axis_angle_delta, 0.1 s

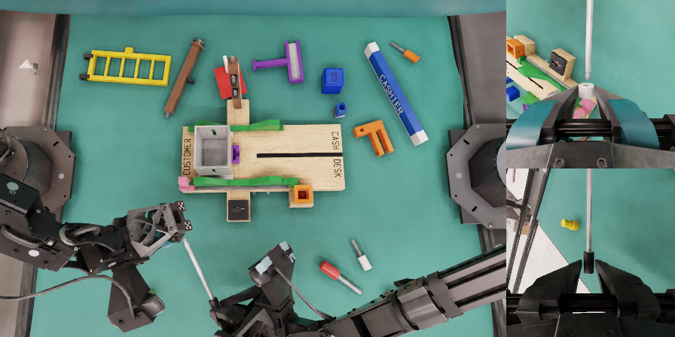R -238 67 64, 6 78 -62, 43 -58 -69, 14. L -105 138 87, 13 -47 -87, -33 81 -48, 20. Camera -130 10 673, 22 0 -98, 0 -100 0

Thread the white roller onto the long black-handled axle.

right position: 0.0 0.0 0.0; gripper: 0.0
left position: -0.7 -0.2 0.0; rotation: -0.51 0.70 -0.50 0.5; gripper: 1.6
